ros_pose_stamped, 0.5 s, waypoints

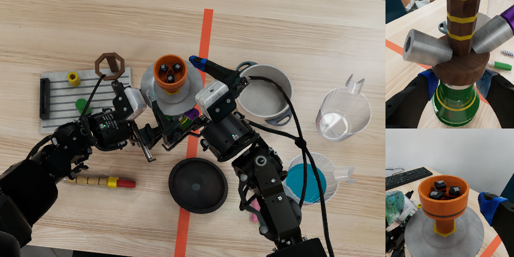R 357 38 228, 66 75 1, 75 -66 -1, 79. L 361 41 85, 53 -81 -23, -84 -55 0, 40. Camera 58 -32 897, 31 4 -95, 12 -99 0
right_pose: {position: {x: 0.3567, y: 0.0381, z: 0.2277}, orientation: {x: -0.642, y: -0.285, z: -0.648, w: 0.296}}
right_gripper: {position: 0.0794}
left_pose: {position: {x: 0.3612, y: 0.0412, z: 0.0847}, orientation: {x: 0.691, y: -0.372, z: 0.545, w: 0.295}}
left_gripper: {position: 0.0399}

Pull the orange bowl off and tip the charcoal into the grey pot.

right_pose: {position: {x: 0.3628, y: 0.0433, z: 0.2272}, orientation: {x: -0.641, y: -0.288, z: -0.648, w: 0.292}}
right_gripper: {position: 0.0370}
left_pose: {position: {x: 0.3612, y: 0.0410, z: 0.0847}, orientation: {x: 0.690, y: -0.373, z: 0.545, w: 0.295}}
left_gripper: {position: 0.0254}
